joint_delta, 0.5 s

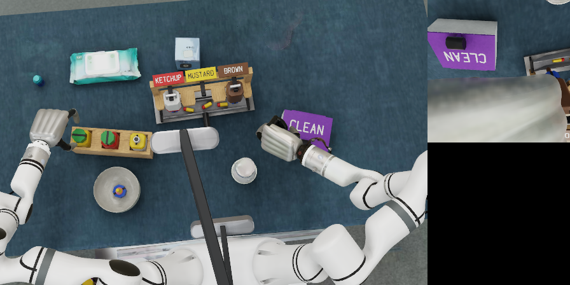R joints 36 -60 2 -115 -93 47 -81, 348 -186 161, 40 -17 -90, 27 96 -6, 58, tips -21 88 129, -33 140 146, -32 81 87, -42 81 67, -56 83 54. L joints -31 -51 -7 -88 90 37 -19, 396 369 157, -8 -41 -91, 98 -19 0, 54, tips -2 88 128, 12 138 147, 18 80 84, 35 78 77, 50 82 63. Camera 63 27 1569, 18 -2 -98, -11 -99 0

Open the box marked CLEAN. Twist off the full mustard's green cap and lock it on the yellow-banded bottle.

R524586458500461463696498t500501499 L499500500499500499500507t500500500i500500500
